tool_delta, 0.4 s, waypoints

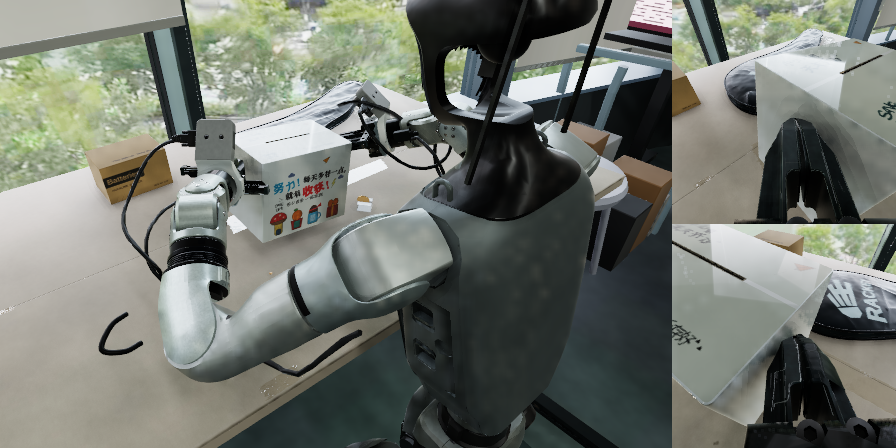R -3 382 743, -91 32 25, 28 3 96, 0. L -152 361 632, 7 23 97, 100 -3 -7, 0. Camera 537, 0 60 80, 100 0 0

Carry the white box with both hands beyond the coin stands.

R480490510509510500500 L460528530488500500500
